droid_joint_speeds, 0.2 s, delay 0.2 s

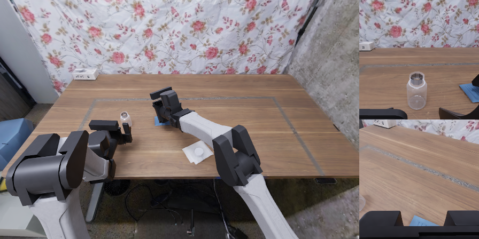R joints 32 152 128 -4 0 0, 592 116 38, 75 46 -47, 52 -85 0, 18. L joints 7 120 43 74 10 1, 501 284 52, 100 -5 -7, -5 -100 0, 74. Camera 11 43 627, 69 -3 -73, -3 -100 1

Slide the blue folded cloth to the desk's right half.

[0.00, 0.00, -0.03, 0.03, 0.00, 0.00, 0.75, 0.00, 0.00, 0.00, 0.00, 0.00, 0.00, 0.01]
